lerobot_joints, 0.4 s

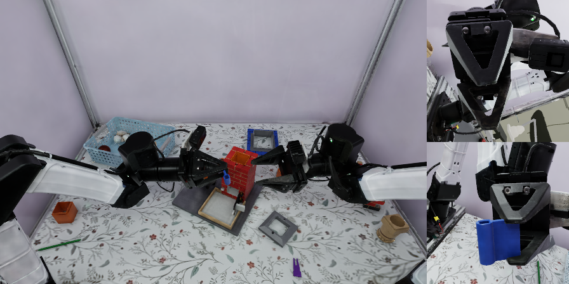R joints 32 87 39 47 -67 -19, 216 -81 255, -14 99 -1, 93 14 33, 51. L joints -44 97 45 59 49 -73, 219 6 261, -6 -100 8, -38 10 92, 35. Camera -184 17 678, 77 1 -64, 1 -100 -1
{"right_j1.pos": 31.6, "right_j2.pos": 86.5, "right_j3.pos": 39.0, "right_j4.pos": 46.8, "right_j5.pos": -66.7, "right_j6.pos": -19.4, "right_grip.pos": 54, "left_j1.pos": -44.5, "left_j2.pos": 97.4, "left_j3.pos": 45.0, "left_j4.pos": 59.1, "left_j5.pos": 48.7, "left_j6.pos": -73.4, "left_grip.pos": 38}

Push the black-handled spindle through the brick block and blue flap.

{"right_j1.pos": 27.7, "right_j2.pos": 82.8, "right_j3.pos": 29.0, "right_j4.pos": 53.7, "right_j5.pos": -52.6, "right_j6.pos": -12.5, "right_grip.pos": 55, "left_j1.pos": -45.4, "left_j2.pos": 93.2, "left_j3.pos": 52.1, "left_j4.pos": 29.3, "left_j5.pos": 38.2, "left_j6.pos": -51.2, "left_grip.pos": 25}
